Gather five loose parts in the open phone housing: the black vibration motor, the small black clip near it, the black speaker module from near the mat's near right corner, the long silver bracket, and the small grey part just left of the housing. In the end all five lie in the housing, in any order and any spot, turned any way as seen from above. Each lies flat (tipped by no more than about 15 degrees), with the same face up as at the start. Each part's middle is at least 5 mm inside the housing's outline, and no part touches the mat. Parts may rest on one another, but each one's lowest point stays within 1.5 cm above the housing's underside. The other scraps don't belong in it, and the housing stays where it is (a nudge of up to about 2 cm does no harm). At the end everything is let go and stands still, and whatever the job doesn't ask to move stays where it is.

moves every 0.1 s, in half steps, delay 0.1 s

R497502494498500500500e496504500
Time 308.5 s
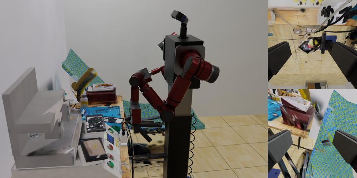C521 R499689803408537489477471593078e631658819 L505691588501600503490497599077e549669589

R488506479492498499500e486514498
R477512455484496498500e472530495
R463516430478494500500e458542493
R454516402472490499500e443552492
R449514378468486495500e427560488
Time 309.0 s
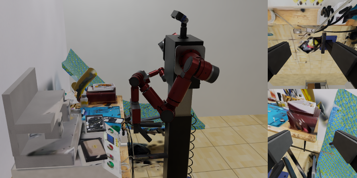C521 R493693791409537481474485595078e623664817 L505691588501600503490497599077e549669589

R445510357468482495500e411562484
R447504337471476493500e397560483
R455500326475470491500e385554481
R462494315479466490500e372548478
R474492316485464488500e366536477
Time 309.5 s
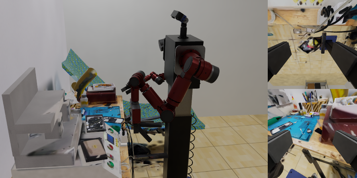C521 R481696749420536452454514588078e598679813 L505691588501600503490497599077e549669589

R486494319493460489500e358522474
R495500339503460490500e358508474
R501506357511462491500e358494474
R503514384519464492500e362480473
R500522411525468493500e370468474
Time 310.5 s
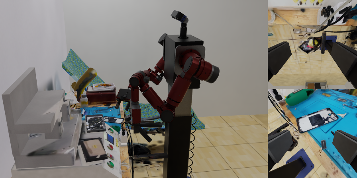C521 R478708694465568436417510555078e533671801 L505691588501600503490497599077e549669589

R468510513520498502500e451460489
R474506513516498504500e467470492
R483504510510500501500e480482496
R491500505e492492497
hold
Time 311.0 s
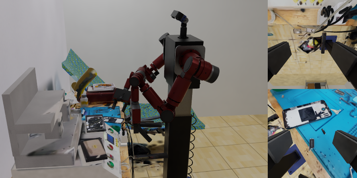C521 R472711697465576446416501554078e523663798 L505691588501600503490497599077e549669589

hold
hold
hold
R502506500500498500460
R502512498500498500460
R502516500502500500464
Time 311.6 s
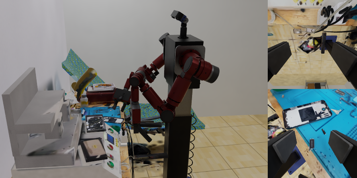C521 R472711697466576446416501554052e523663798 L505691588501600503490497599077e549669589

R502516500502500500482e483484508
R504514498500498500493e479480512
R498514504
R500516502
R500518502
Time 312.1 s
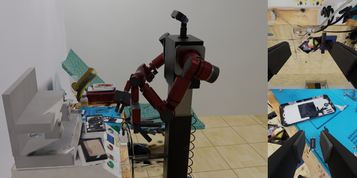C521 R473715697466577446415500553027e521661799 L505691588501600503490497599077e549669589

R500516500
R500512500e490488503
R502510500e485486504
R498504504
R498502502
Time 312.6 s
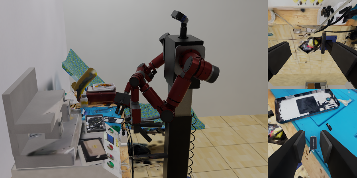C521 R473718697466577446415500553027e520660799 L505691588501600503490497599077e549669589

R498502500500500500482
R500500500500500500482
R502500500500500500494
hold
hold
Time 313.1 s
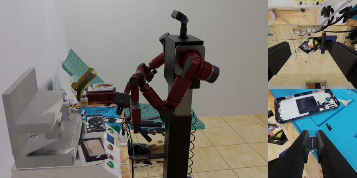C521 R473719697466577446415500553012e519660799 L505691588501600503490497599077e549669589

hold
R500488500500500500505
R500476500
R498470500
R498470500
R498482500
R500492500
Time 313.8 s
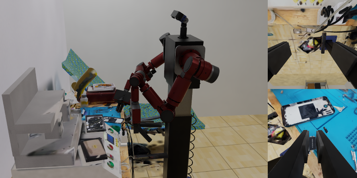C521 R473713697466577446415500553012e518658800 L505691588501600503490497599077e549669589

hold
hold
hold
R500504484500504500500e500498482
R504510448502510496500e499488439
R510508411502516496500e501476396
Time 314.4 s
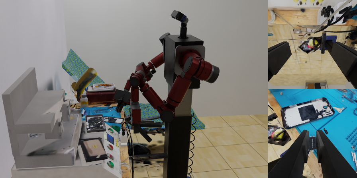C521 R473713694465577447417501556012e518657796 L505691588501600503490497599077e549669589

R510494392500520502500e511466379
R509482400499520506500e518464387
R508478430499512506500e518474424
R505486468e509488469
R503496492
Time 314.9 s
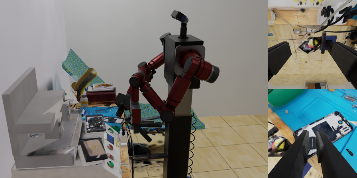C521 R474712674456577453427500568012e521650773 L505691588501600503490497599077e549669589

hold
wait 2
R500510500
R500520500
R502518500
R502516500
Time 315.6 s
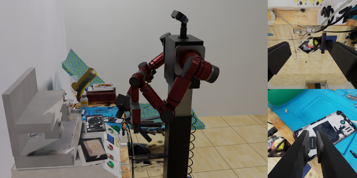C521 R474714673456577453427499568012e522651772 L505691588501600503490497599077e549669589

R500516500e517516496
R500514500e517516496
R504512498
R502510500
R500506500500500500514
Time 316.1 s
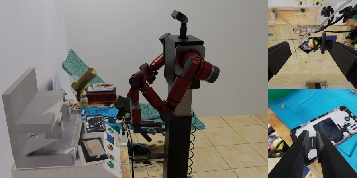C521 R474717673456577453427500568012e524653771 L505691588501600503490497599077e549669589

R500502500500500500508
hold
hold
hold
hold
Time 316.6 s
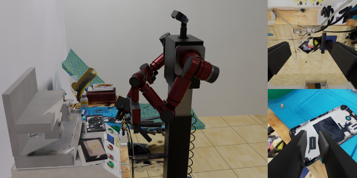C521 R474718673456577453427500568021e524653771 L505691588501600503490497599077e549669589

hold
R500490500
R500478500
R500472500
R498472500
R498480500
R498490500e506508501
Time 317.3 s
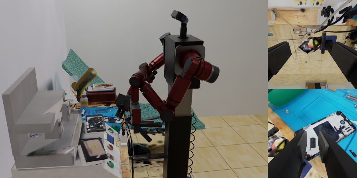C521 R475712673456577453427500568021e523652772 L505691588501600503490497599077e549669589

Re510510499
R504502498
hold
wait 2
R493502507500496500500e491498511
R477508530502488498500e472490535
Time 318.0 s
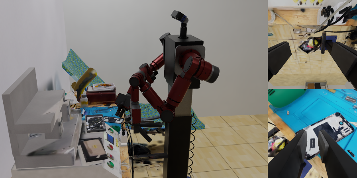C521 R474712673456577453426500568021e522652773 L505691588501600503490497599077e549669589

R456512558504480498500e453482561
R441508576502476500500e443472582
R440500586500480502500e446466589
R447494579500486502500e457468578
R462494554500492502500e476478550
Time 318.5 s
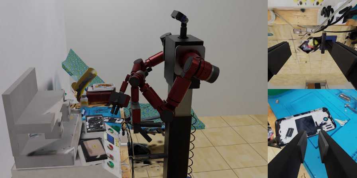C521 R464713689467577446415500552021e512647788 L505691588501600503490497599077e549669589

R481496524e490490521
R495500506
hold
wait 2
R500510502
R500518502
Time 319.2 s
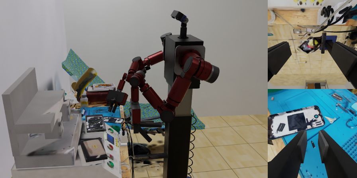C521 R461713693468577445413500550021e509645794 L505691588501600503490497599077e549669589

R500514500
R500514500
R500516500
R502516500
R502512500
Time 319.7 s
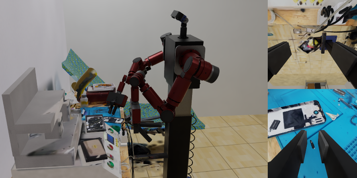C521 R460717694468577445414500550021e510646793 L505691588501600503490497599077e549669589

R500510500
R500506500
hold
R502500498498500500485
R500500498498500500485
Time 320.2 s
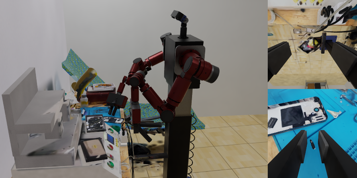C521 R461718693468577444413500550014e511647793 L505691588501600503490497599077e549669589

R500502502
hold
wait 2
R500488500
R500476500
R498470498
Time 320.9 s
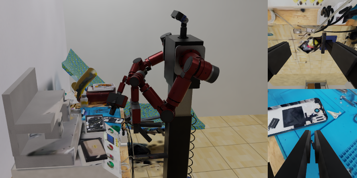C521 R461717694468577444413500550006e511647793 L505691588501600503490497599077e549669589

R498470500500500500505
R500480500
R498492498
hold
hold
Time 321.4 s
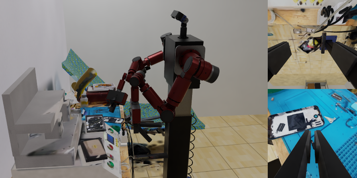C521 R461712694468577444414500550006e509644793 L505691588501600503490497599077e549669589

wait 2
R504502478e502496478
R509502433e510486425
R515494397500502500500e520476390
R516486411e522478406
R511488457e513490459
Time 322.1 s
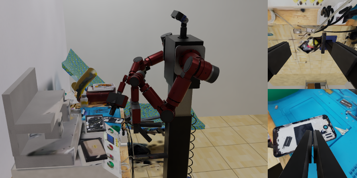C521 R462712680468577445414501551002e511642781 L505691588501600503490497599077e549669589

R503496490
hold
hold
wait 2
R500500500500500500540
R500500500500500500540
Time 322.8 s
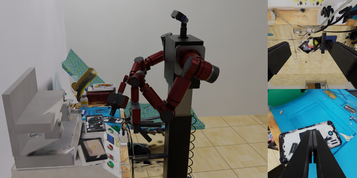C521 R463711676467577445414500551009e513641776 L505691588501600503490497599077e549669589

R500500500500500500525
R500500500500500500505
hold
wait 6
R501504512498498500500e498512520
R499510542492492503500e495538568
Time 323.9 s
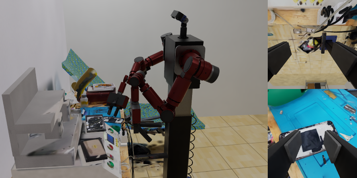C521 R463711677468576444414500551042e513642778 L505691588501600503490497599077e549669589

R492508570487490507500e499556604
R487504567489496505500e504546589
R492504535e504520539
R499504510
hold
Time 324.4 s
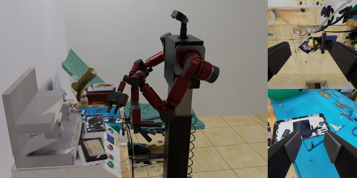C521 R462712688468571437411500546042e513650793 L505691588501600503490497599077e549669589

hold
hold
R500510500500500500475
R498518500500500500475
R500516500500498500490
R502514498e492488497
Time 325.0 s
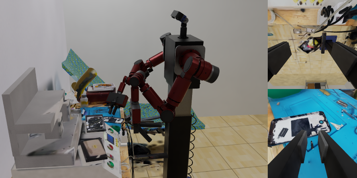C521 R461714688468571437411500546020e513650793 L505691588501600503490497599077e549669589

R500516500e490486495
R498514504
R498512502
R500510500
R502506498
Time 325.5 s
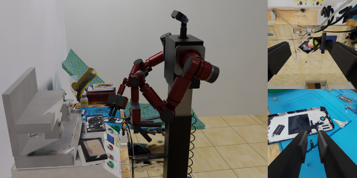C521 R461718688468571437411500545018e512649792 L505691588501600503490497599077e549669589

hold
R500500500500500500487e492488499
R500500500500500500487e492488499
hold
hold
